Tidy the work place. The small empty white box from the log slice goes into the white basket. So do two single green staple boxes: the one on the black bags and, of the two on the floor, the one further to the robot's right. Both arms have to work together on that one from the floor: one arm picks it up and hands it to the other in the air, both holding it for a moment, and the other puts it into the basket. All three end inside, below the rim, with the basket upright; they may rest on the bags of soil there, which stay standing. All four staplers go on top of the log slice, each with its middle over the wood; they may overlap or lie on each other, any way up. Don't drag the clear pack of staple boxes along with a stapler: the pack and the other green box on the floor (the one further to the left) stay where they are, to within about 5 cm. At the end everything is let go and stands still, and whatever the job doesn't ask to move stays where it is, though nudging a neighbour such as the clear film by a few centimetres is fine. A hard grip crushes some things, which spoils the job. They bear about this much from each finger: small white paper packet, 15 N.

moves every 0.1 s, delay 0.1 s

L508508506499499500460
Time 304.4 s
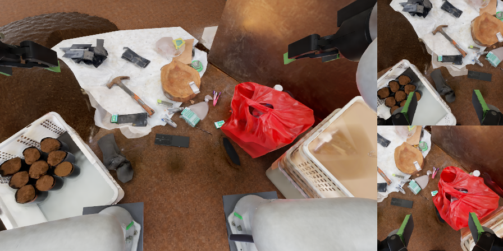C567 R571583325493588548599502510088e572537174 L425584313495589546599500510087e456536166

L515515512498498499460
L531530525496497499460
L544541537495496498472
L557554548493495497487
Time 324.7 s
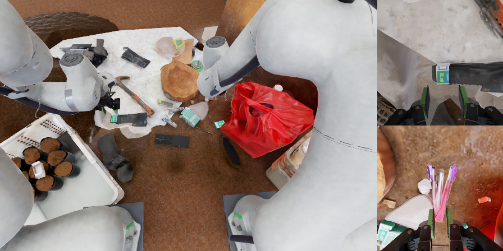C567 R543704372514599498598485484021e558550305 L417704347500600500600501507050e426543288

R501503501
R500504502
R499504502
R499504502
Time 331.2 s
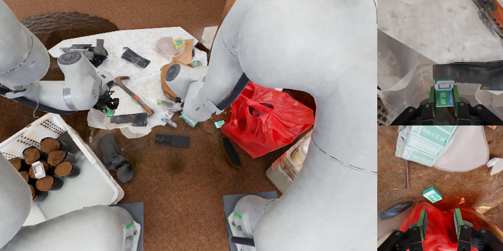C567 R539700344552586504507491599047e545543297 L417702347500600500600500507028e426542287

R509527477490471495500 L500503501
R503520485493480498500 L500503501
R499513492495487500500 L500503501
R496508497497491502500 L500503501
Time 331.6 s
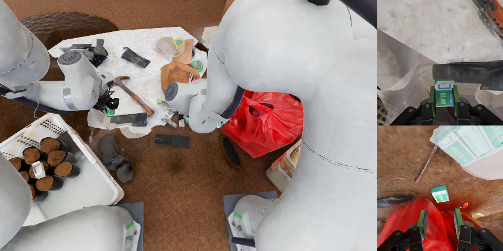C567 R543705339556583508489498599047e542545298 L417702347500600500600500507028e426542287

R496506499498493503500 L500503501
R496505500499493503500 L500503501
R495505499499494503500 L500503501
R496505497499495503500 L500503501
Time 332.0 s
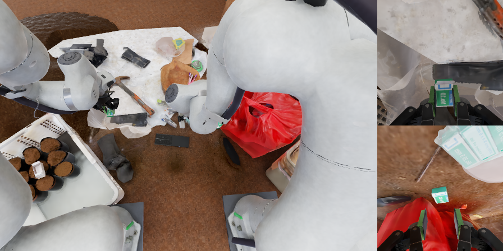C567 R542706340555583509485499599047e542546298 L417702347500600500600500507028e426542287

R498504496499497502500 L500503501
R499503497 L500502501
R500502499 L500502502
L499501502
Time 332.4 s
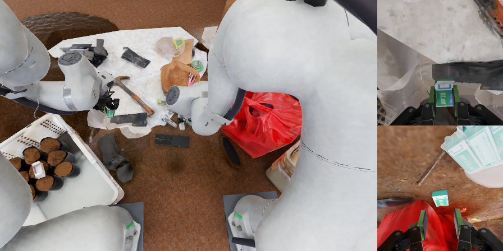C567 R542707339553584510481500598047e542546298 L417703347500600499600500507028e426542287

L499500503
L499500503
L499500503
L499500503
L499500503
L500501502
hold
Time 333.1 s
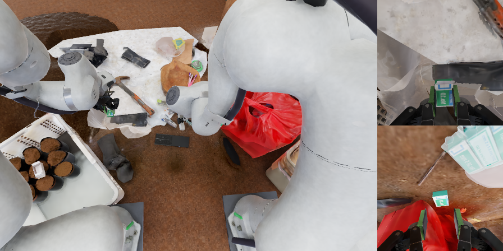C567 R542707339553584510481500598047e542546298 L417702347500600500600500507028e426542287

hold
hold
hold
hold
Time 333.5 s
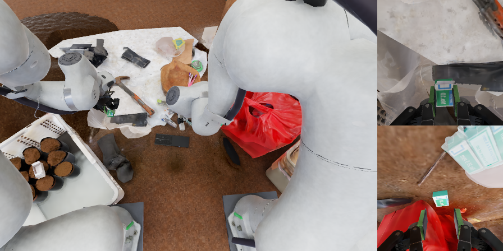C567 R542707339553584510481500598047e542546298 L417703347500600500600500507028e426542287

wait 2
R505508501 L499485497
R510516502 L498472495
R515526503500501500500 L490448487
R519533503 L482427478
R517533503 L465414460
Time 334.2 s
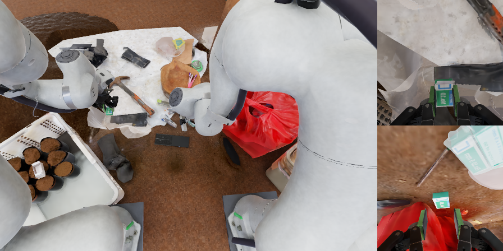C567 R545711339553584510480500598047e542548300 L416699349500600501600500507028e426539284

R514530504 L451409446
R508521504 L437419431
R504513504 L429432423
R500506504 L426454418
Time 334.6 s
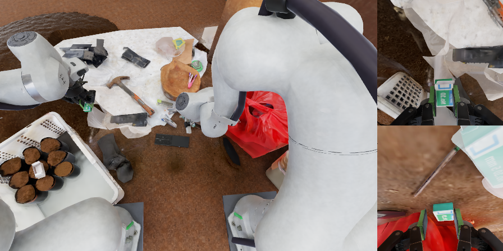C567 R550719339554584509481501598047e542555304 L399677340500600501600500506028e424526268

R499501503 L426470417
R498499503 L432490423
R499499502 L439503431
R499499502 L454521445
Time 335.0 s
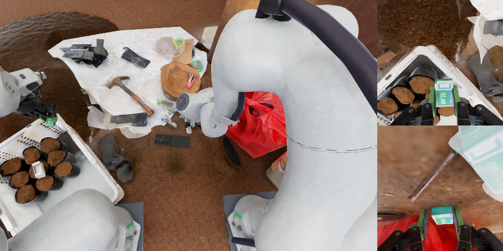C567 R550720339553584509481501598047e542556305 L374669318500600501600500507028e422519255

L464534458
R499499501501501500460 L476549472
R499500501501501500460 L484560481
R499499500500501500460 L489557488
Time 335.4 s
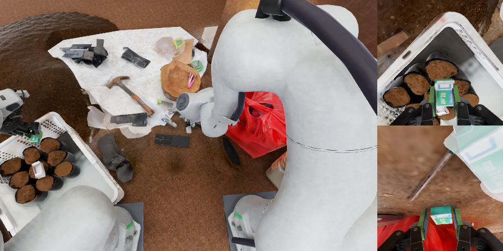C567 R550720340553584510482500598034e542556305 L362679304500600501600500507028e413524256

R499499499500501500467 L489549493
R500500499500500500467 L490535496
R500500499500500500467 L491524497
R496495500 L493512497
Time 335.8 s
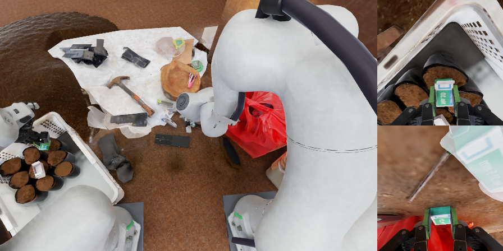C567 R550720340553584510482500598034e542556305 L361692303501600500600499507028e405531261

R493490501 L495504497
R483476503 L496499497500500501522
R474462506 L496497496500500501522
R468450506 L497497496500500501522
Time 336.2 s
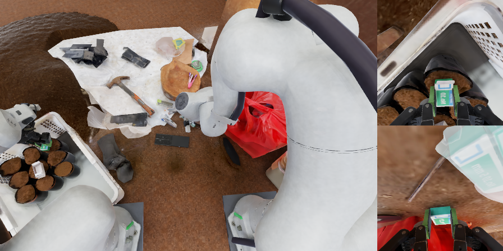C567 R548719341552585510482499598034e542555304 L360694303500600500600500507032e403533263

R468442504 L499497496500500500515
R479453499498500497490 L500484497
R492468492497500497490 L501471498
R502482488497500497490 L502445499
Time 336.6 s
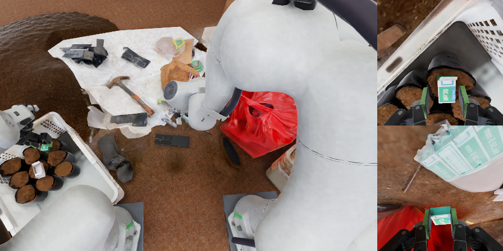C567 R537706346552585513482497598034e542548300 L358693302500600501600500508050e405531261

R506491486496501498490 L506422498
R506493487496501498490 L509414497
R505493489497501498490 L512414494
R504492492498500498490 L515440492
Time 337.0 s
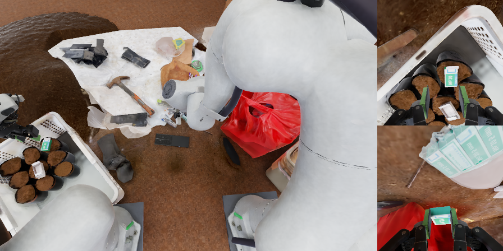C567 R538706344552584511482498598034e542546299 L355676304499600501600501507050e411524255

R502492495 L516466491
R500493497 L516488493
R499495499 L514500495
R498498499 L512502497
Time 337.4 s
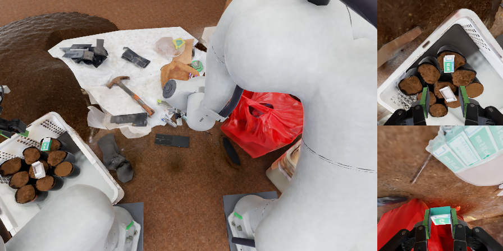C567 R539704343554584510482500598034e542545298 L357664303498600501600502507050e420518248

L510501499
R499502500 L508500499
R500503501 L505498500
R500503501 L503498500
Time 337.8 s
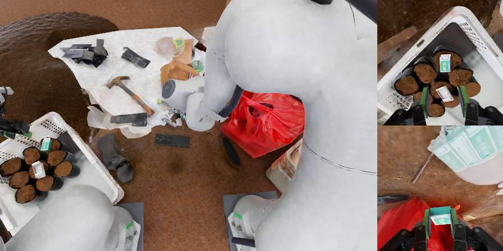C567 R538703342554584510482500598034e542544297 L359665302500600500600500507050e420517248

R500503501 L501497500
R500503501 L501497500
R500503501 L500497500
R500503501 L500497500
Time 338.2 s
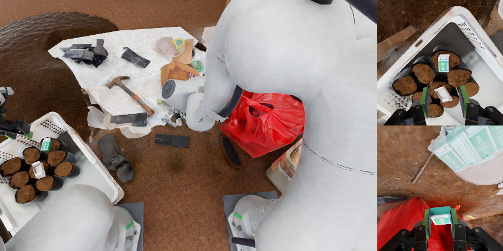C567 R538703342554584510482500598034e542544297 L359665302500600500600500507050e420517248

R500503501 L500497499
R500503501
R500503501
R500502501
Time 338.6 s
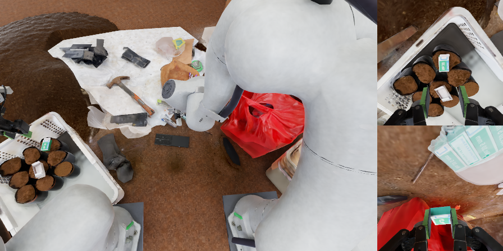C567 R538703342554584510482500598034e542544297 L359664302500600500600500507050e421517247

R500502502
R500501502
R499501503
R499501503
R499501503
hold
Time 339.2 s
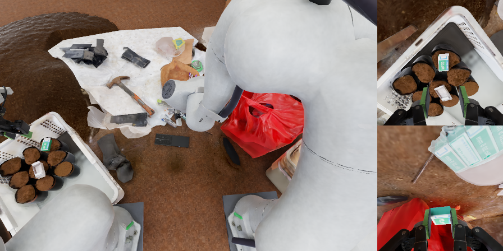C567 R538704342554584510482500598034e542545297 L359664302500600500600500507050e421517247

hold
hold
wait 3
R494487498 L508498503501501497509
R488474496 L517495505502502494509
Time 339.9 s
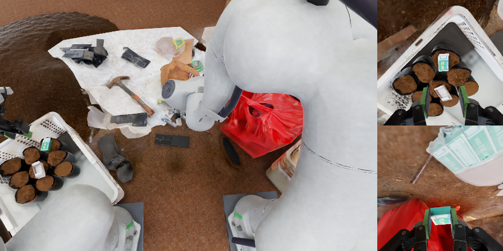C567 R538704343554584510482500598034e542545297 L360664302501600500600499507050e421517247

R475448493 L533490508504504489509
R464424489 L546486509505505485500
R459412486496501504490 L560480511507507480500
R460409483493503509490 L569476512509508477500
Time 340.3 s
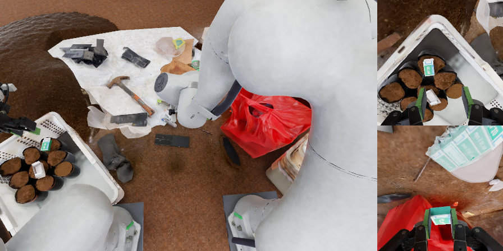C567 R530694342553584508485500599033e542540293 L369662305513599505599487503059e423516246

R471423482487508516490 L574474513510509475500
R482438484483512522490 L576473513510509474500
R489451487480515526490 L576474513510509474500
R491460490479517528490 L576475514510509474500
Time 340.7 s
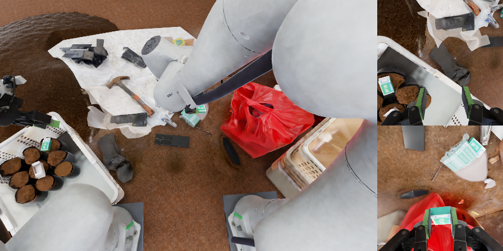C567 R517672338538592491496512599033e547527282 L392655310540590514591460492059e429514243

R488463491479517529490 L575476515510509474500
R481462492479517529490 L576477515509509473500
R476460494480517529490 L577477516509509474500
R474459495480517529490 L578478516509509474500
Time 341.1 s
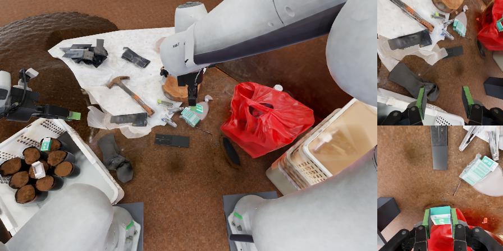C567 R513662336504593464509535593033e557524280 L416646315566573519575438477059e431513242

R474458496480517530490 L579481516509509474500
R474458496480517530490 L580484515508509473500
R474459497480517531490 L579489514508509472500
R474461498479517531490 L578493514508510471500
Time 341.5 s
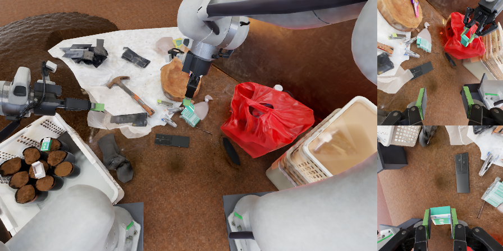C567 R505650333469580448514558580033e563524281 L440637319584550520554424463059e432513244

R473463499479517531490 L573498512507509472500
R474464500479518531490 L569501512507509473500
R476467501482516529490 L561503510506508475500
R479470501484514526490 L555504510505508476500
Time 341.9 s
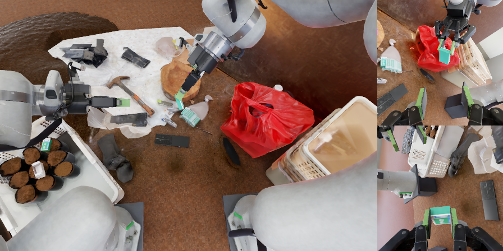C567 R498639332438553443508577563033e570526284 L463633322596525516529418450059e427517252

R484475501488511521490 L546504511504507479500
R487479500491509516490 L541505511503507481500
R491485500495505511490 L539506511501505487500
R495490498498503507490 L540507511500503491500
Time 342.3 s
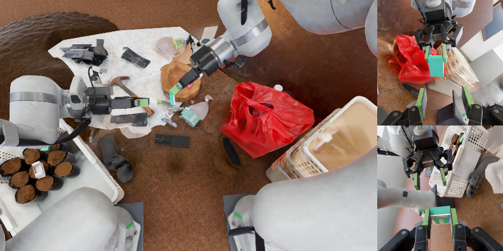C567 R493633332422531445499586551033e574529287 L478633323599506511511418443059e422522261

R497492498500501504490 L540506509499502495500
R498493498501501503490 L539506508498502497500
R499494498 L534508506498502499500
R500494498 L529509504497502500500
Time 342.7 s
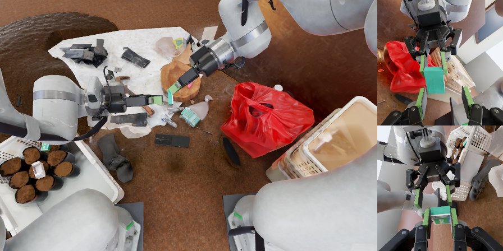C567 R492632332421528446498587549033e575530288 L488632325600500510505419442059e422525266

R501495498 L521510502497501500500
R502497497 L514510500497501500500
R499497496 L512511499497501500500
R497497496 L510511499497501500500
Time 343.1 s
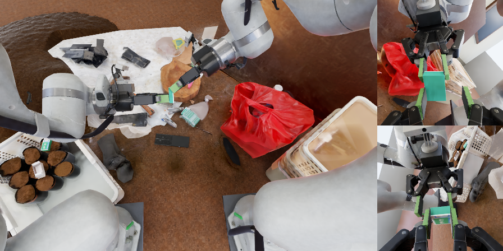C567 R493631333420527447497587550033e576530288 L493632326600500509505419442059e423525266

R496497496 L510511499497501500460
R496497497 L509511500497501500460
R496497497 L509510500497501500460
R496500499 L511506498497502498460
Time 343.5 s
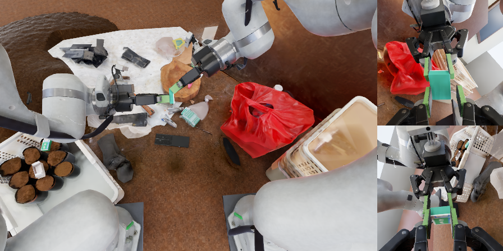C567 R493631332420526446495587549033e576529287 L492633327599501510507419442035e423525266

R496502501 L513504497498503497472
R496505503 L514502496498503497483
R496507505 L515501495498503496500
R497508505 L515501495497503496500
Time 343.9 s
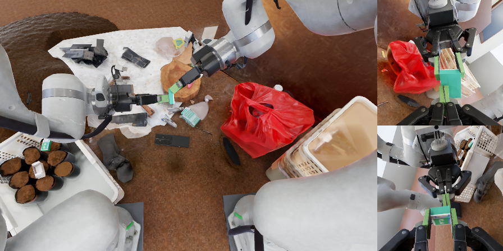C567 R493629331420525445494587549033e576529287 L491634327599503511509419442000e423525266

R497508505 L515501495497503496500
R497508505 L515500495497504496500
R496507506 L514500495498504496500
R496507506 L514499496498504497500
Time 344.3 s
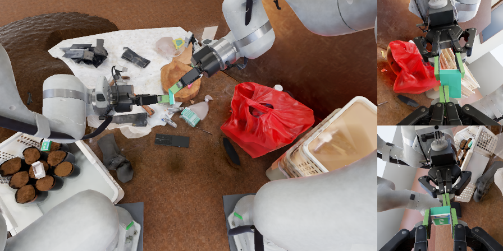C567 R493629330420525445494587549033e576529287 L492634327599503511509419442000e423525267

R496507506 L514499496498504497500
R496507506 L514499496498504497500
R496507506 L507499495498504497500
R496507506 L500499495498504497500
R496507506 L495499494498504497540
R496507506 L490499494498504497540
R497507506 L490500494498504497540
R498505503 L490503494498504498540
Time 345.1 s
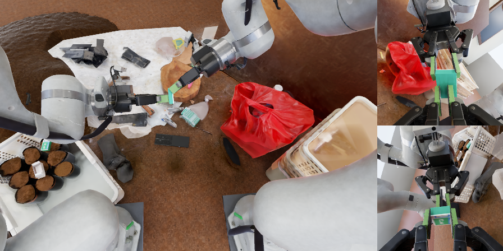C567 R492630331420527447496587550033e576529287 L491633327599501511507419442020e423525267

R500502501 L491505496498503499536
R502501500 L492506497498503500524
R503501501 L492506497498503500512
R504501502 L492506497498503500500
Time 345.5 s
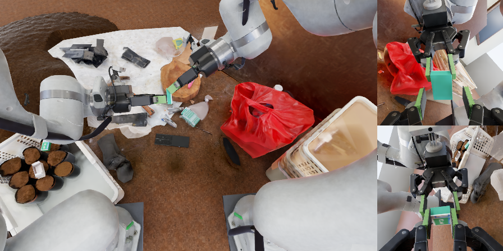C567 R491631332420527447496586550033e575529287 L490633326599500511506419442061e422525267

R504501502 L492506497498503500500
R504501501 L493505499498503500500
R503501501 L495504501
L498502502
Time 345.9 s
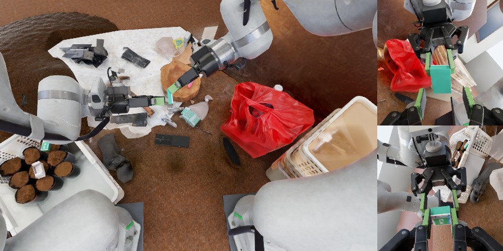C567 R492631332420528447497586550033e576529287 L489634325600501509506418442062e422526267

hold
hold
hold
hold
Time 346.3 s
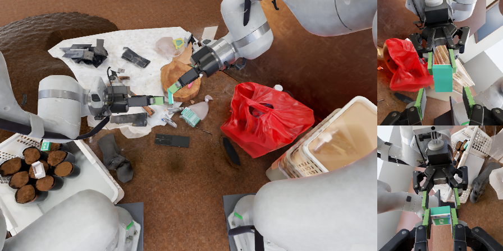C567 R492631332419528448497586550033e576529287 L488635326600500508504418444062e420527268

hold
hold
hold
hold
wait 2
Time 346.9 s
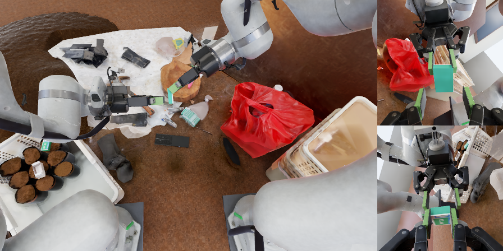C567 R492631332420527447496587550033e576529287 L488635326600500508504417444062e420527268

hold
hold
hold
hold
hold
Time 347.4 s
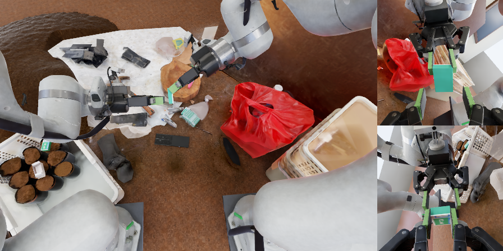C567 R492631332420527447496586550033e576529287 L488634326600500508504417444062e420527268

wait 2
L505500500
L511500500
L516500500
L520501502
L518502503
